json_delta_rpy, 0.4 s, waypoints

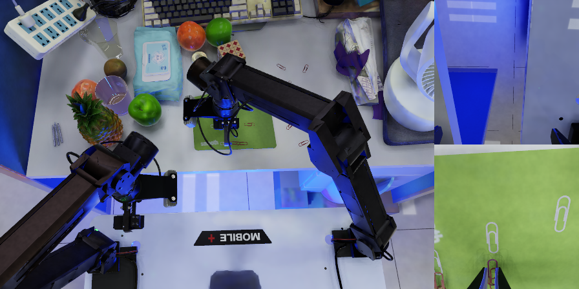R 310 0 23, -1 -1 -100, 100 -5 -1, 7. L 125 217 76, 0 1 -100, -100 3 0, 86. Camera -31 36 871, 32 -1 -95, -6 -100 -1

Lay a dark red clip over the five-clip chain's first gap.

{"right": {"position": {"x": 1.2, "y": 4.0, "z": -3.1}, "rotation": {"roll": -0.4, "pitch": -0.4, "yaw": -0.2}, "grip": 0.00}, "left": {"position": {"x": 0.0, "y": -0.1, "z": 0.0}, "rotation": {"roll": -0.1, "pitch": 0.0, "yaw": 0.0}, "grip": 1.00}}
